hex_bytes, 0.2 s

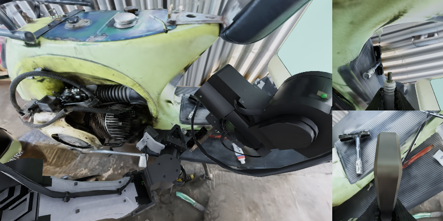R 161 322 212, 17 79 59, 74 29 -61, 11. L 34 403 234, 26 10 96, 31 -95 2, 11. Camera 553, 0 79 61, 100 0 0

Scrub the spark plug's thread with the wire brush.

7FF8047FD80780080BFFF80F7F680280080A808FFF
